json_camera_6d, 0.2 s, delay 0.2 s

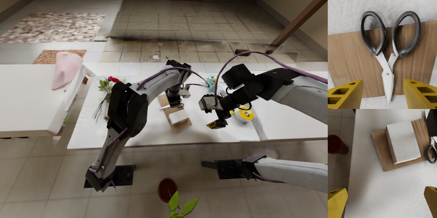R 194 26 451, -51 45 73, -15 -88 45, 94. L 48 -46 589, -1 42 91, 29 87 -40, 49. Camera 971, 3 -45 -89
{"right": {"position": [0.194, 0.026, 0.451], "rotation": [-0.846, -0.123, -0.519, -0.145, -0.883, 0.447], "gripper": 0.094}, "left": {"position": [0.048, -0.046, 0.589], "rotation": [0.956, -0.260, 0.135, 0.292, 0.868, -0.401], "gripper": 0.049}}

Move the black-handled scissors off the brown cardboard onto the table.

{"right": {"position": [0.195, 0.028, 0.451], "rotation": [-0.850, -0.128, -0.511, -0.143, -0.878, 0.457], "gripper": 0.094}, "left": {"position": [0.047, -0.045, 0.588], "rotation": [0.956, -0.257, 0.143, 0.294, 0.865, -0.406], "gripper": 0.049}}
